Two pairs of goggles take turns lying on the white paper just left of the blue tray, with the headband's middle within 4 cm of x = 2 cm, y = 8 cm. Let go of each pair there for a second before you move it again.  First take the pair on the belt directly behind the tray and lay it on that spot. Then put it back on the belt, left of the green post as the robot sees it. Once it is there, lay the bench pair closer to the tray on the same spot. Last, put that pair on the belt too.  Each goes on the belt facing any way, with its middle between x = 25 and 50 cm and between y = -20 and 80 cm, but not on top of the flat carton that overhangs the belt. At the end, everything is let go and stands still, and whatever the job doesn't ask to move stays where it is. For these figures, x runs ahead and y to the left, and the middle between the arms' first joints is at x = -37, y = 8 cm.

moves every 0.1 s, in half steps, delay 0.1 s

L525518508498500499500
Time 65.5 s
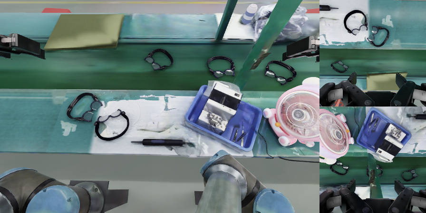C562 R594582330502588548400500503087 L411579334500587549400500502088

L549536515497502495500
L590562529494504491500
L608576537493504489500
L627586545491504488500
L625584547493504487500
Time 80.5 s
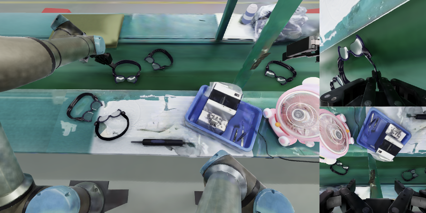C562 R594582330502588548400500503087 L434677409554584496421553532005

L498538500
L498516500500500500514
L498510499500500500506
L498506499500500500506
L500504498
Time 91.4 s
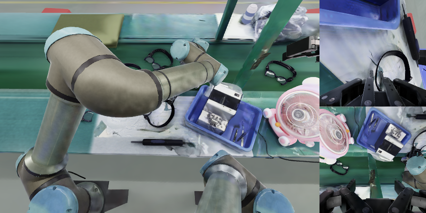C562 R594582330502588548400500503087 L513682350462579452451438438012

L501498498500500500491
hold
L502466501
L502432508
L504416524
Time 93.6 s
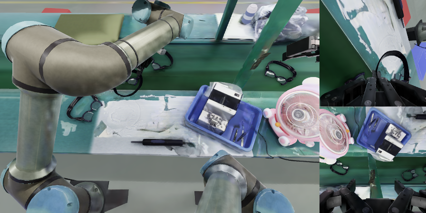C562 R594582330502588548400500503087 L470661384462579452451438438004

L373500587
L373500585
L371498586
L371498586
L371500586
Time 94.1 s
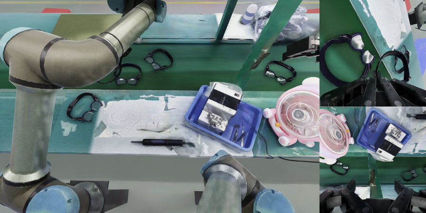C562 R594582330502588548400500503087 L441661404462579452451438438004

L376512582
L382524579
L408558560
L433582544
L466590521
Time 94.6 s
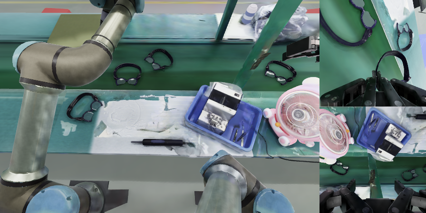C562 R594582330502588548400500503087 L416667421462579452451438438004

L483578513
L494552501
L496536501
L498514500500500500514
L500506500500500500507
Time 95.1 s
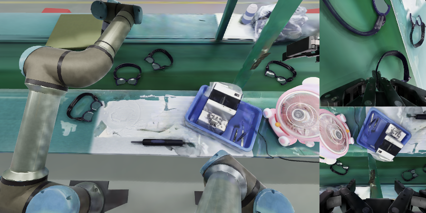C562 R594582330502588548400500503087 L413681423462579452451438438004

L500500500500500500507
hold
hold
hold
hold
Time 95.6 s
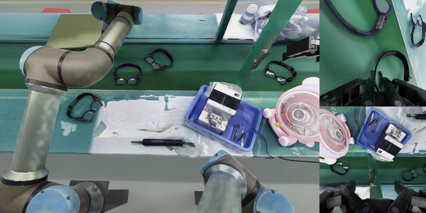C562 R594582330502588548400500503087 L413681423462579452451438438011

L503492503
L506486509
L513474517500500500512
L518466522500500500512
L525452525500500500536
L525446525500500500526
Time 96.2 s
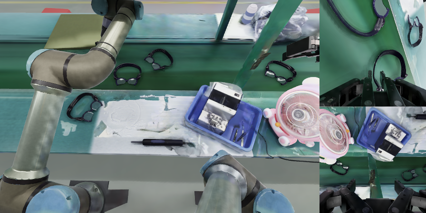C562 R594582330502588548400500503087 L415676426462579452451438438022

L520420507500500500540
L514398488500500498540
L506402476498498499540
L504416483500498500531
L502458491498498500519
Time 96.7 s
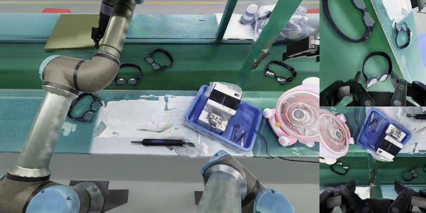C562 R594582330502588548400500503087 L418658426462579452451439438075

L501478498498500500508
L502496501
L502496501
L502496501
L500496502
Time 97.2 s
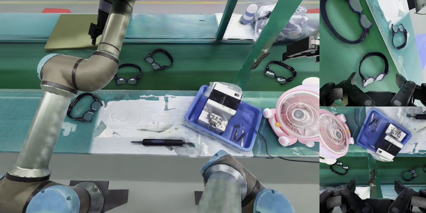C562 R594582330502588548400500503087 L418654425462579452451439438088

hold
hold
hold
hold
hold
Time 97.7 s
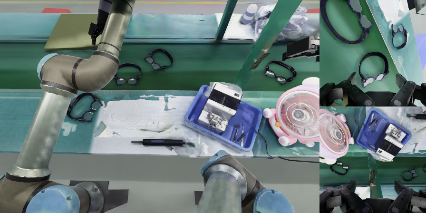C562 R594582330502588548400500503087 L418654425462579453451439438088

hold
hold
hold
hold
hold
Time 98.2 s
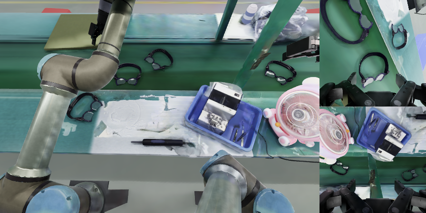C562 R594582330502588548400500503087 L418654425462579453451439438088

hold
hold
hold
hold
hold
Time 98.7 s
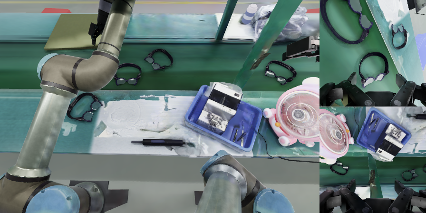C562 R594582330502588548400500503087 L418654425462579453451439438088

done
